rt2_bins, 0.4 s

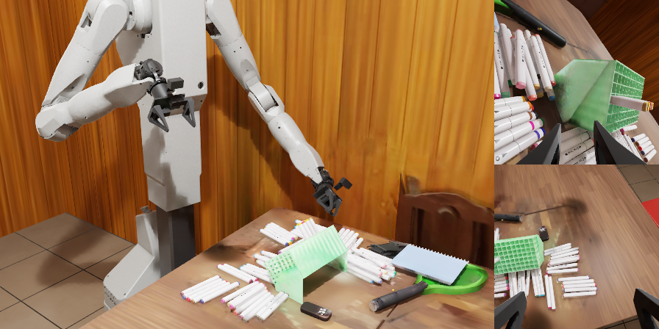R 439 -212 522, 78 1 -63, 0 -100 -2, 89. L 571 333 133, 81 -55 -19, -28 -66 70, 27. Base. Head 8 66. Camera 1685 -935 920, -74 58 -34, 62 79 0

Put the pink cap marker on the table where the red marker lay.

0 128 128 128 128 128 128 2 127 149 120 175 116 97 174 128 128 128 128 128
